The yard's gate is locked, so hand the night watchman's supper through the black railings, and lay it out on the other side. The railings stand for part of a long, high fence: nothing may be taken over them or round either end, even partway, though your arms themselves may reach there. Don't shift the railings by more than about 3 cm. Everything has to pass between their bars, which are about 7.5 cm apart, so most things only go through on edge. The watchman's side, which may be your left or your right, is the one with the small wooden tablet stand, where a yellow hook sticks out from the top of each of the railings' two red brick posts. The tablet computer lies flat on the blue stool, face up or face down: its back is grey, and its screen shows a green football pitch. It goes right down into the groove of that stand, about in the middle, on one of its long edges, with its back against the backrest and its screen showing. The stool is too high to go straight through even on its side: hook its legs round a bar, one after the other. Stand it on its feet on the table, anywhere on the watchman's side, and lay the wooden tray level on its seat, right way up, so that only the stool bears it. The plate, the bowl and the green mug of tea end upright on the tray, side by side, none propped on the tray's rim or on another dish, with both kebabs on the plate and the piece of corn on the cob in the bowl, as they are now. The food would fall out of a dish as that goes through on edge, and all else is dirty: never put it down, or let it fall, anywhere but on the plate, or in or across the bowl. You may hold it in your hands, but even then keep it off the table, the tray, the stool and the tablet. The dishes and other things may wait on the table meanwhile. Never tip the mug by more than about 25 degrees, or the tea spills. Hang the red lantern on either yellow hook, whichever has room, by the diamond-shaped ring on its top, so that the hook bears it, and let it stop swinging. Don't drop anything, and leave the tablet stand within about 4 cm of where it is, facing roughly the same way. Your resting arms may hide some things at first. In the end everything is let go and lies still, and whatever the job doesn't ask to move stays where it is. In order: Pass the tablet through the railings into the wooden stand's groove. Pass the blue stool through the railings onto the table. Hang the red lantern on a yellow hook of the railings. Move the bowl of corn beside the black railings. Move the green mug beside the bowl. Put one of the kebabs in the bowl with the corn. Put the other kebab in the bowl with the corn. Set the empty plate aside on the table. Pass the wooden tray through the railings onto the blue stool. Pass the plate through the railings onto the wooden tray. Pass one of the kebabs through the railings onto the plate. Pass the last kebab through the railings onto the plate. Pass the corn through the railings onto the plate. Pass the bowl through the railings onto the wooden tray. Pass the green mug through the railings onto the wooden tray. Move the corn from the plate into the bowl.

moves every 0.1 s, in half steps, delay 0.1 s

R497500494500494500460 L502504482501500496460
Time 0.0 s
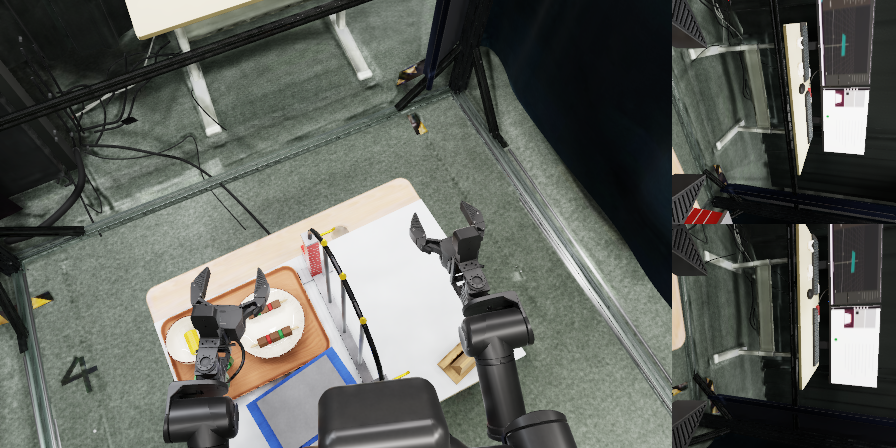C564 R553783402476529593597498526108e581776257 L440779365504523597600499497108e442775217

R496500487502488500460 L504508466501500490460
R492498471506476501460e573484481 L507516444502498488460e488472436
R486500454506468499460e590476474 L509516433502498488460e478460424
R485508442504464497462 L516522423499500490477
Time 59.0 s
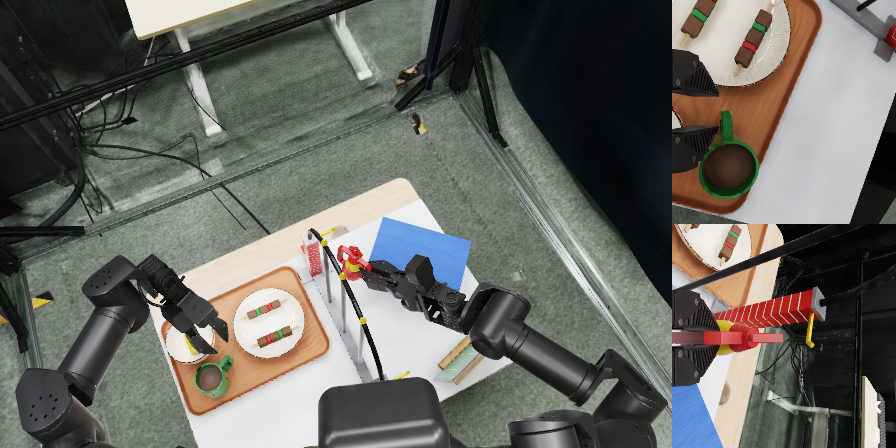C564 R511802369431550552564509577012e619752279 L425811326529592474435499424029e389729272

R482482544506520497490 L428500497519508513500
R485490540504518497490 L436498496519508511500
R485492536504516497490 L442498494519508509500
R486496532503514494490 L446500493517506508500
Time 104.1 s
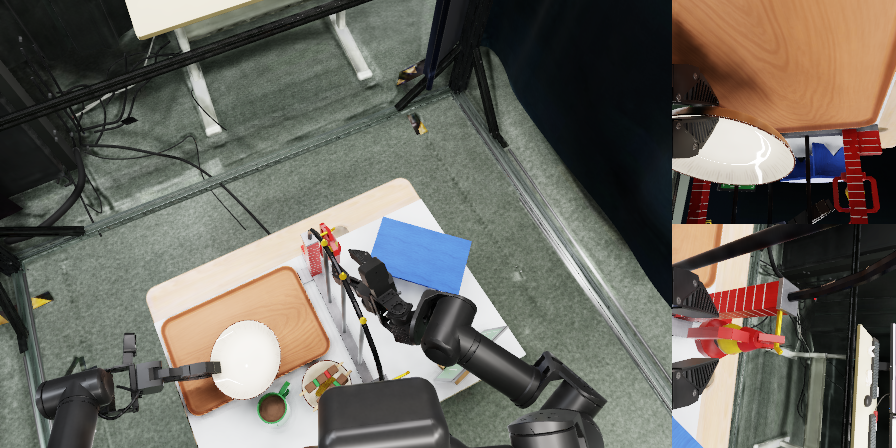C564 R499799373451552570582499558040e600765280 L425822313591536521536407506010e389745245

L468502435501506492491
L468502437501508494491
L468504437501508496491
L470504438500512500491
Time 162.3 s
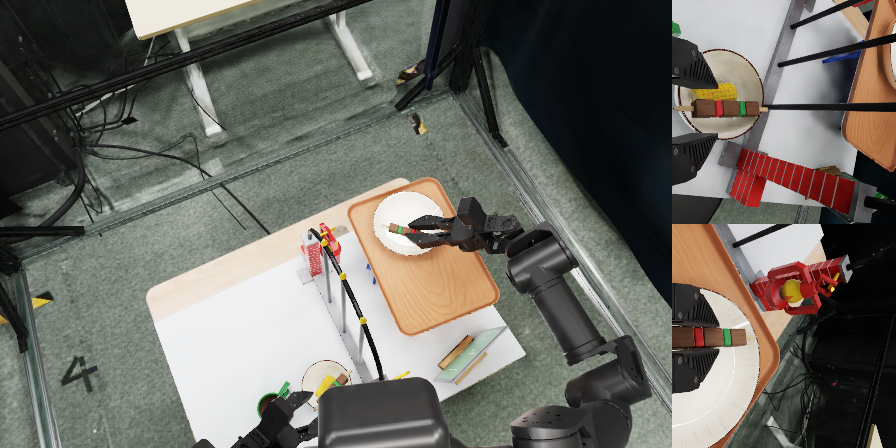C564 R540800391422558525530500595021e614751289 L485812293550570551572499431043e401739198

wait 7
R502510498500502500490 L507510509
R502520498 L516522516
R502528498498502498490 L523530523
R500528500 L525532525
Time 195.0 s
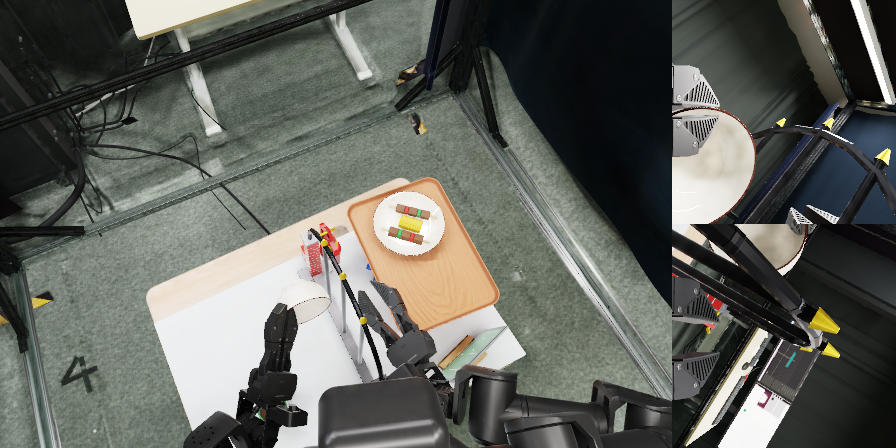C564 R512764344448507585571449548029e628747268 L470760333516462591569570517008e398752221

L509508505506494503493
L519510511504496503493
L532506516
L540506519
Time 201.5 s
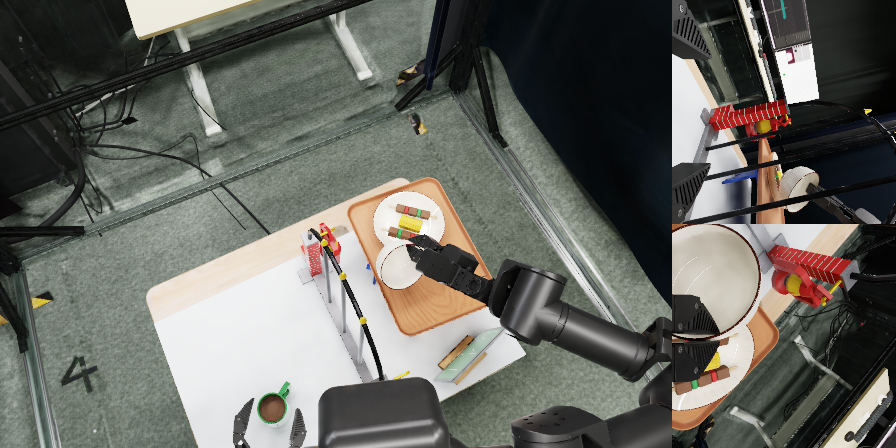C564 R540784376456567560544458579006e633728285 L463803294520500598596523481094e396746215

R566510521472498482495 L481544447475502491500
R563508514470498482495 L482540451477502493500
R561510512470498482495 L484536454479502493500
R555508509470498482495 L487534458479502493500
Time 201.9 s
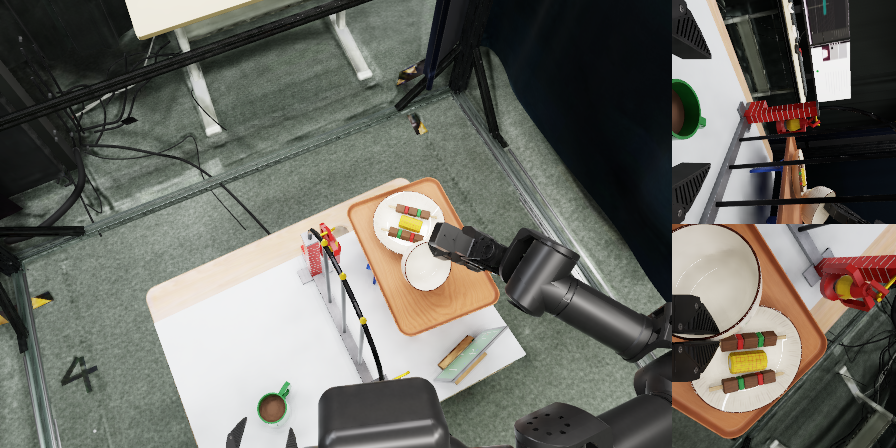C564 R553788377465584541537472589006e631725291 L458810285520514597597512479094e395744214

R554508507468498482495 L487532460480504495500
R548506506468498482495 L489528464482504496500
R546508506470498482495 L490528468482502498500
R540510503468498482495 L493526477484502498500
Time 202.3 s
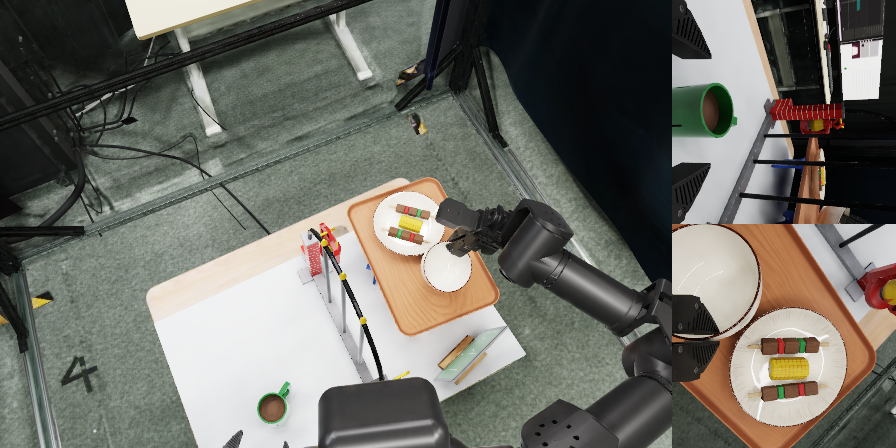C564 R564790377476595519532489594006e626721300 L456815279521525594597504477094e393741213

R536510501470500482495 L494522483486502496500
R522504505483502488495 L498514488492502499500
R518506502485502490495 L501510494494504499500
R519512496481500489495 L500510498494504499500
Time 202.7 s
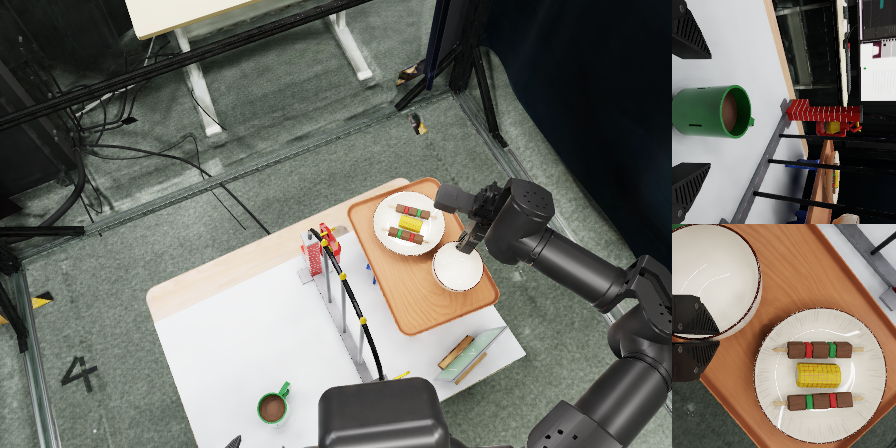C564 R569792377486599502531502595006e620717308 L455818277522532592597501477094e393740214

R516512500483500490495 L500508502
R512510502487500492495 L502504500e501498494
R508510501487500492495
R506510499491500495495 L501504496
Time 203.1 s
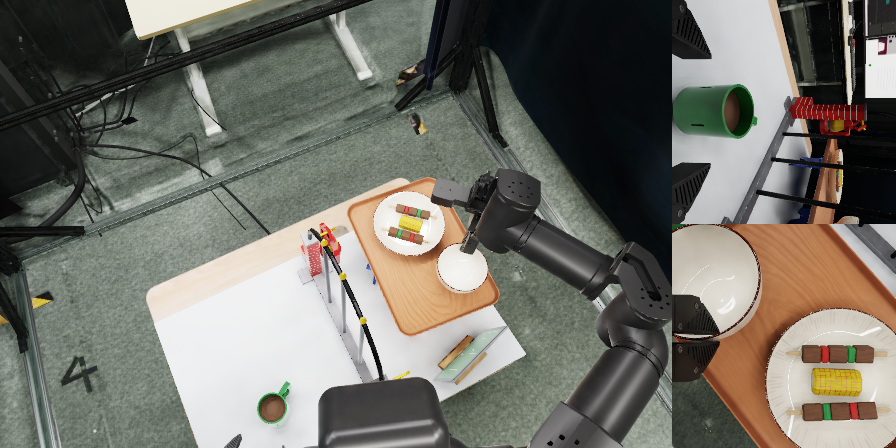C564 R572794377493599491530511595006e615715313 L455819278523533592597500476094e392740214

R504510501494500497495 L501504496
R506510499494500497495 L501504496
R502508500 L501504496
L501504496
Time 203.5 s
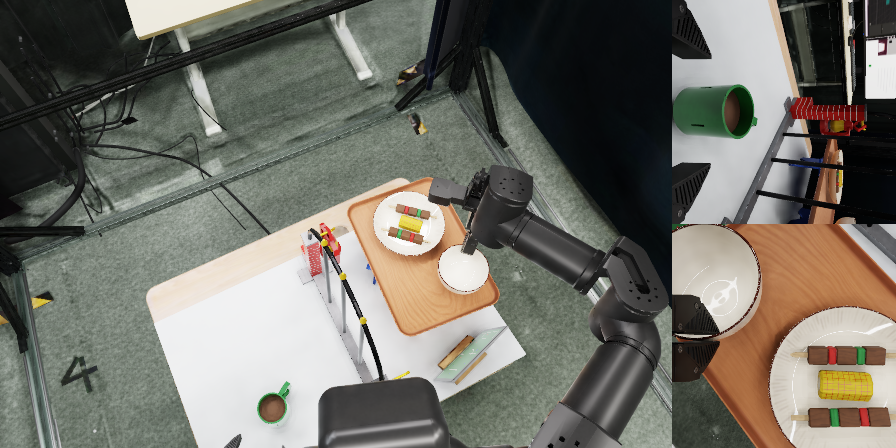C564 R572796377496599486530514594006e613715315 L455819278523533592597500476094e392740213

L501504496
hold
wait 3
R500510498 L504506515
R500520498 L506512529
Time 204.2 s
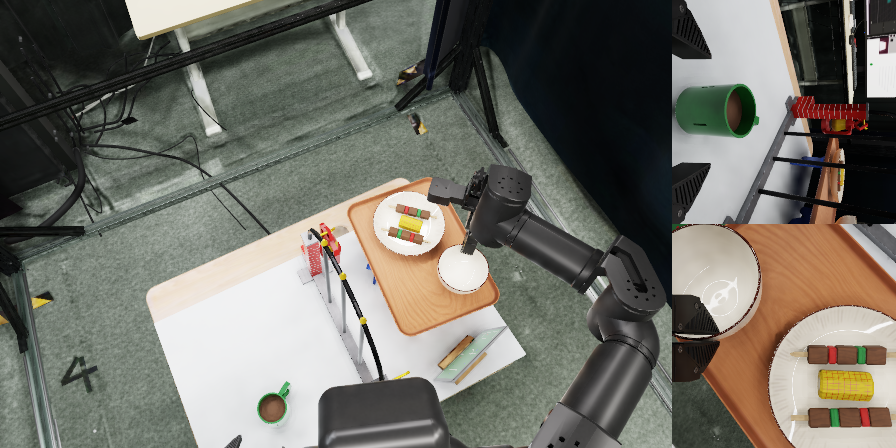C564 R572797377496599486530514594006e612715315 L455820277523534591597500475094e393740213

R500528498 L511510542
R498530500 L510510544
R498518500500502500523 L512510546
R498508498500502500523 L512512548
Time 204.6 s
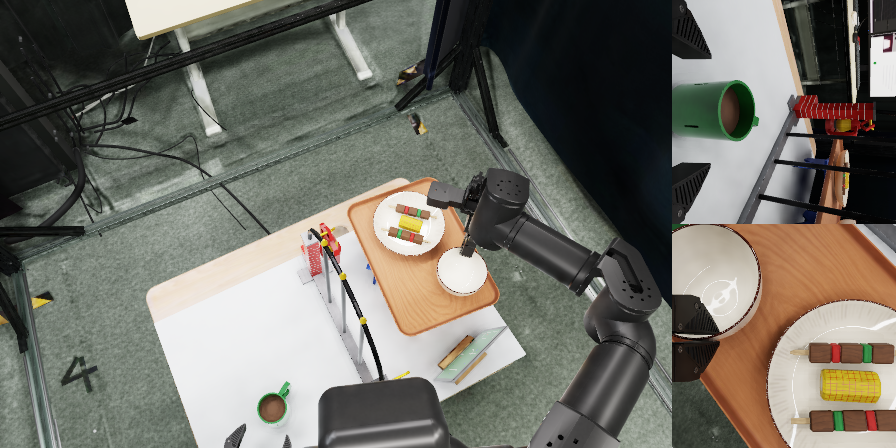C564 R572801377496599486531514594007e611717315 L457823284523534591597500475094e394742214

R498502498500500500520 L512510548
R499502496500500500508 L510510548
R502484500 L508510543
R504466503 L509508539
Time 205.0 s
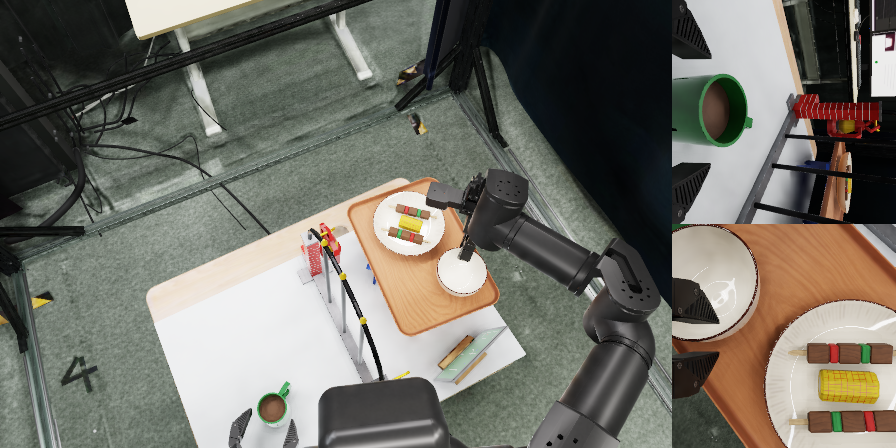C564 R572801377496599486531514594027e611717315 L459826293523534591597500475094e395746216

R496444503502498502500 L505504523500498500460
R486436500503494504500 L501500510500498500460
R463454489505488507500 L501498504500500500460
R446476479505484509500 L502498502500500500460
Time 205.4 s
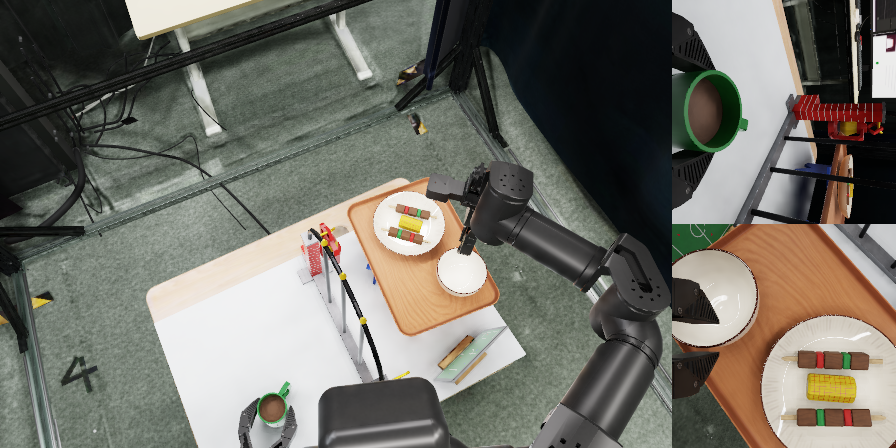C564 R569791377494599487527514595027e613713315 L459827296523534591597500476070e396748217

R435490471505484511500 L500498502502500500460
R435494471505484511500 L500498502502500500460
R435496471503484508500 L499480504500500500460
R433498471503482508500 L499462504
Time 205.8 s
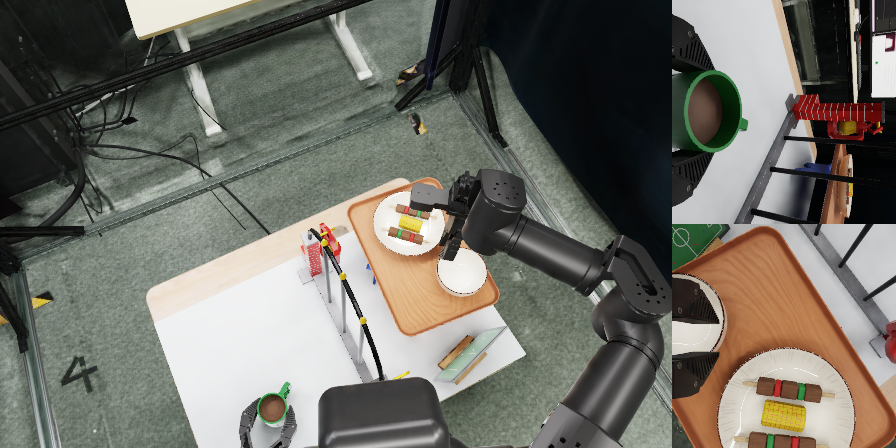C564 R556788372488599490515512598027e613713315 L459827296522534591597500476068e396747217

R429496473503482508500 L508444519504502501490
R429496473503482508500 L516440534506504503490
R429492473503480508500 L519444553508504503490
R429492473503480508500 L522454561508504503490
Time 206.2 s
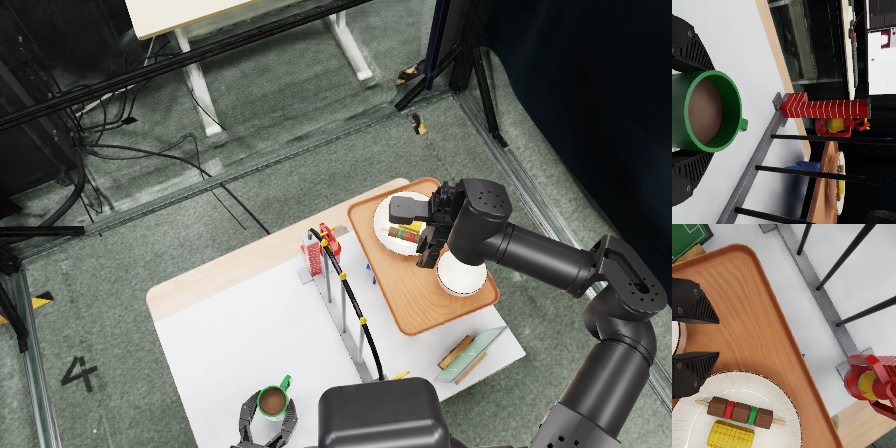C564 R543786367484598490502510599027e611715316 L461819300523534591597502475068e392742220

R431490475503480508500 L528462566508506503490
R429490475503480508500 L530464566508506501490
R431488475503480506500 L530466566508508501490
R433488475503480504500 L532466565506510501490
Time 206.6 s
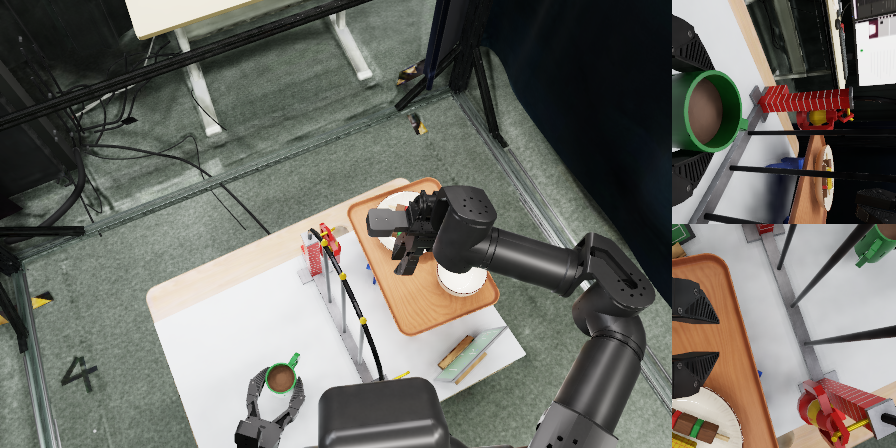C564 R529784362479597490487508599027e607716318 L466813312526532591595506471068e390743223

R438486478503480504500e472510512 L530464566506510501490
R442486478503480504500e472510512 L532462567506512501490e504512515
R444490479503482504500 L530460566504514499490e502508516
R450490479502484502500 L528456566504516499490
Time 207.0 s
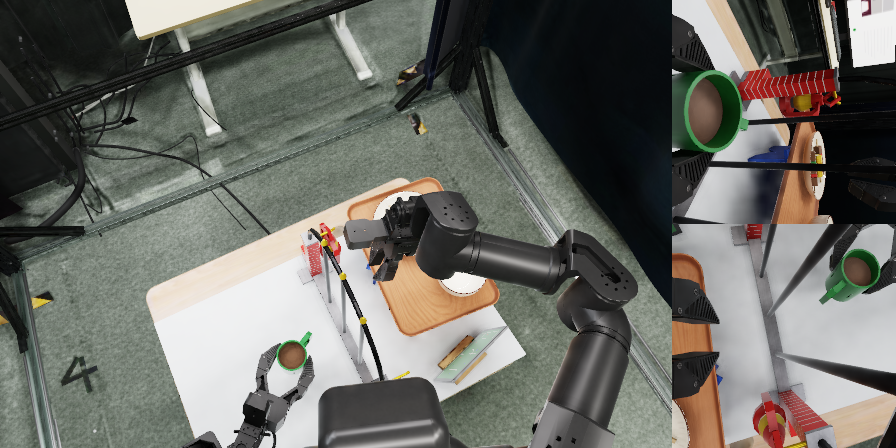C564 R517781358478597489474505596027e601717321 L472809324534531589592507462068e390744227

R456490482502486502500 L524450562504518499490
R459492487504488503500 L520446559502520498490
R465494487504488503500 L515436554500526498490
R467496488502488500500 L512426550500528498490
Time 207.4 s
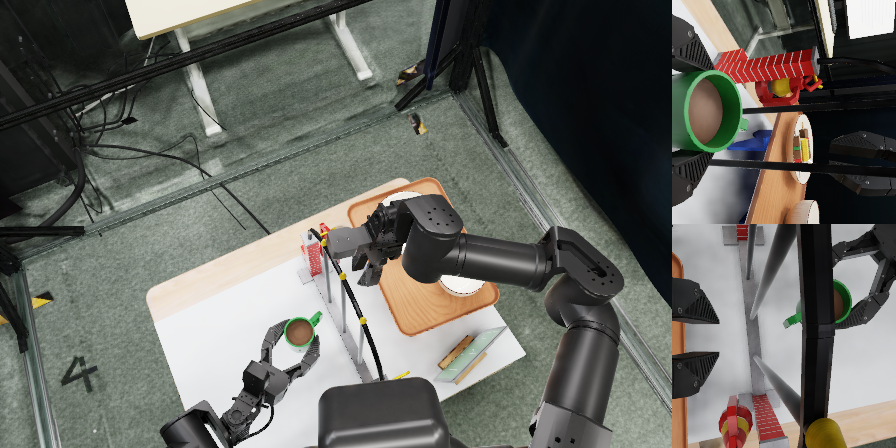C564 R508779355477597489465502594027e597717323 L477802334547532583586505449068e389743233

R483498492502494500500 L504448535504516501490
R489500494502496500500 L499448522502516498490
R490502497 L498446514496522497490
R489502494500496500500 L493434523500520500490
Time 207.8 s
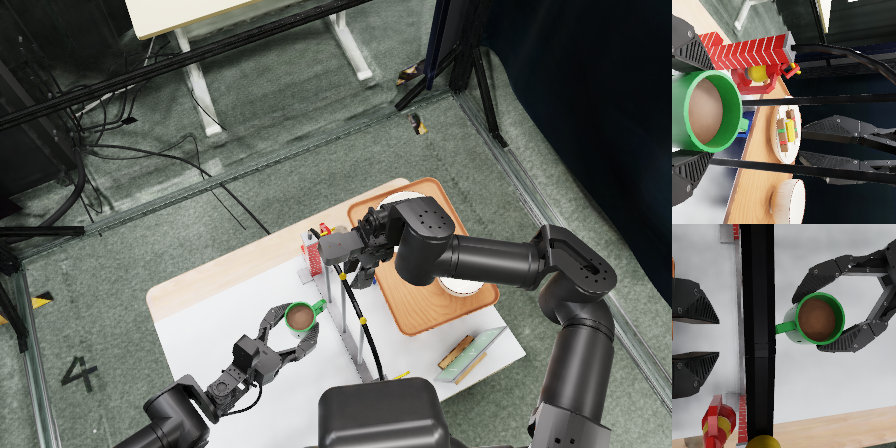C564 R504778353477597489460501592027e594717324 L478792339559533574578502437068e385737238

R490502497 L498454516502514500490
R494504499 L499464508500512500490
R496506497500498500500 L495468505500510500490
R496506497 L495464507502508500490
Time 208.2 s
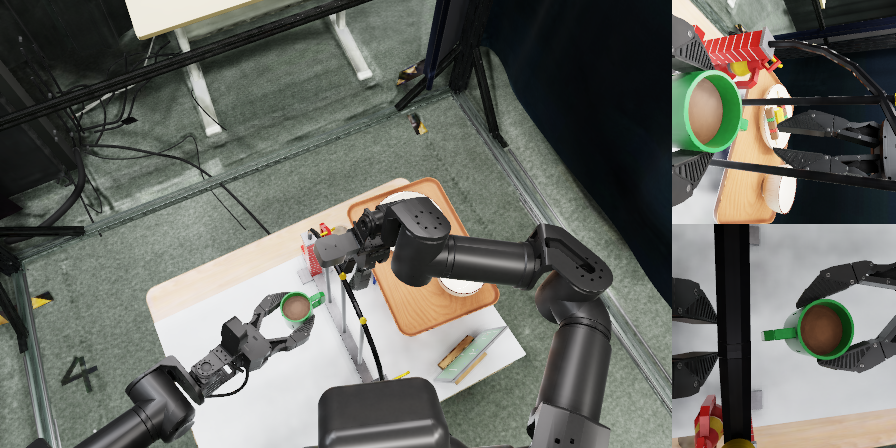C564 R503778353477597489458501591027e593717325 L477785341566534567571501429068e382730241

R498506498 L499470504500508498490
R498506498500498500500 L499474504500508498490
R498506498 L497478506502506500490
R498506498 L499480506502506500490
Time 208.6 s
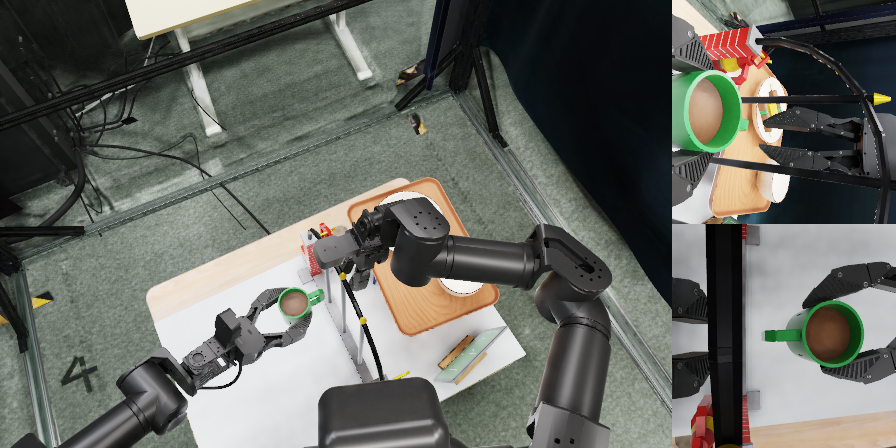C564 R502779352477597489457501590027e593717325 L477780342570534563567499425068e381727242

R498506500 L503480506500506500490
R500504500 L501482506
R500504500 L501484504
L502490500
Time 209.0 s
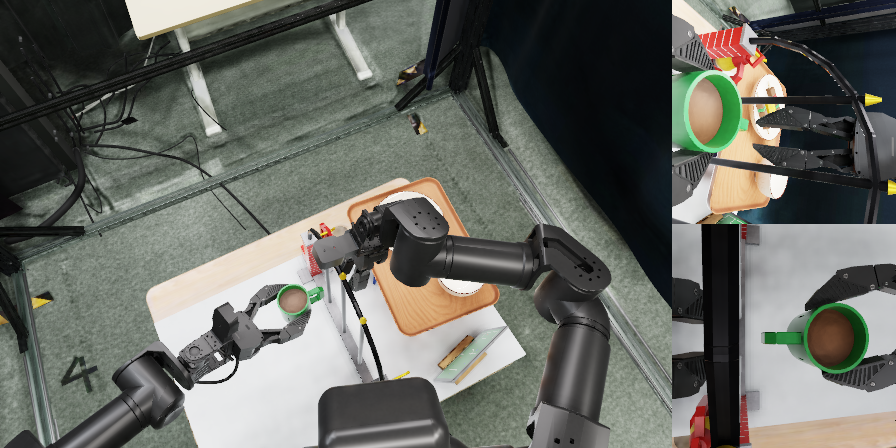C564 R502779352477597488457501590027e592717325 L477778342572534560565499424068e381725242

L502492502
L502492502
L502492502
L502492502
L502492502
L502492502
L500494502
hold
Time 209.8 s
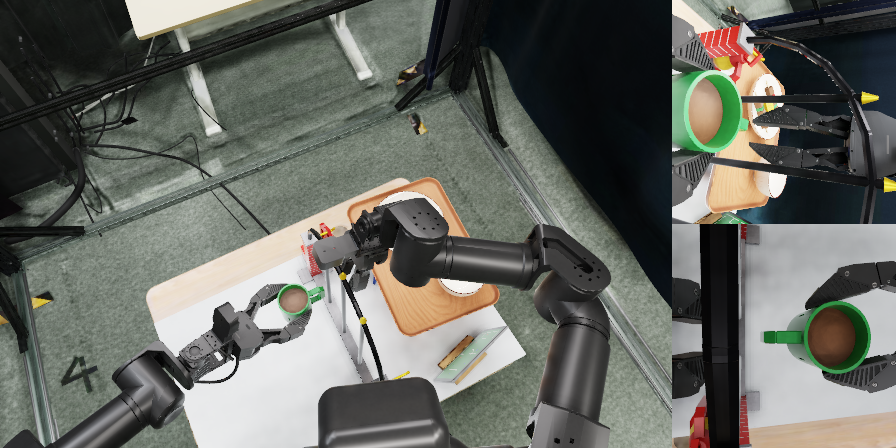C564 R502779352477597488457501590027e592717325 L477778342572534560564499423068e381725243

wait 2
R494500497 L508500503500502500490
R489498494 L515502506498502502490
R489498492 L527500512
R491498495 L534496515
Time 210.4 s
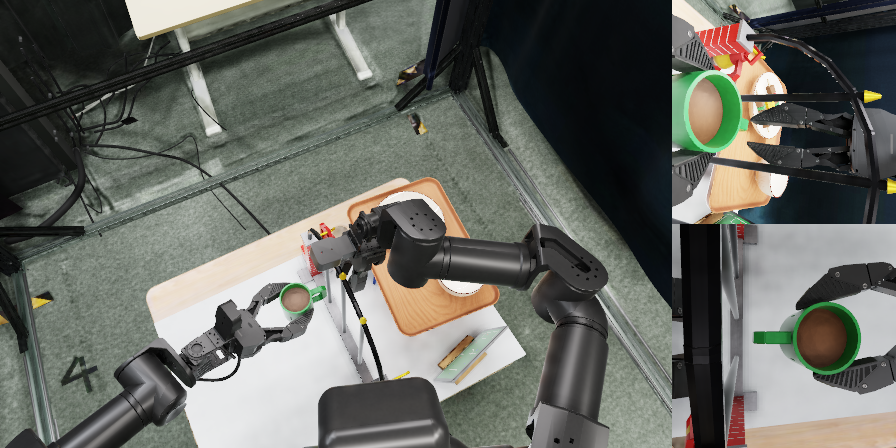C564 R501779352477597488457501590027e591717325 L479778343572536560564499423068e381727243

R494498497 L536494515
L533498512
L521498507
L517498506
